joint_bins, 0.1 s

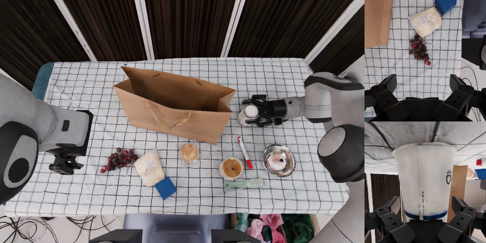R joints -32 56 5 -88 56 84 -12, 563 -299 72, -3 98 -17, -100 -2 3, 84. L joints 0 -41 0 -153 0 113 46, 337 244 322, 2 0 -100, -100 2 -2, 85. Camera 203 -24 842, 38 0 -93, 0 -100 0

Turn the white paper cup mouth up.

128 128 128 128 128 128 128 254 128 128 128 128 128 128 128 255
